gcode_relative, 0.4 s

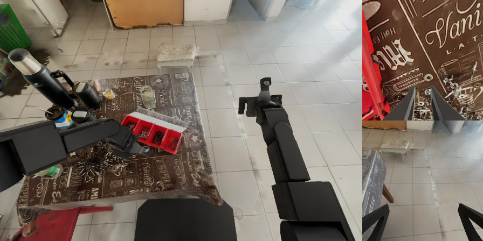R 612 -267 188, 83 -8 -55, -2 -99 13, 99. L 449 239 31, 1 0 -100, -94 34 -1, 22. Base. Camera 219 25 704, 50 0 -87, 0 -100 0

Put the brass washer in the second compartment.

T2 G91 G1 X-5.1 Y0.4 Z-3.9 A0.2 B0.3 C-0.2 S23.2
